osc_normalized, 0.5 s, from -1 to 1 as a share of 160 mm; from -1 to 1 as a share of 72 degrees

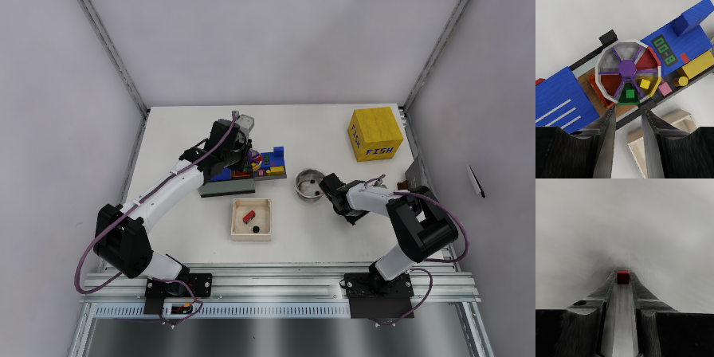R 238 -277 20, 30 -59 -75, -90 -43 -2, 11. L 351 110 198, 67 -32 -67, -43 -90 0, 23. Camera -177 15 966, 51 2 -86, 0 -100 -2

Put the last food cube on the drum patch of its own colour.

[-0.021, -0.006, 0.059, -0.001, 0.013, 0.002, 1.00, 0.004, 0.057, -0.007, 0.017, 0.011, -0.005, 0.45]
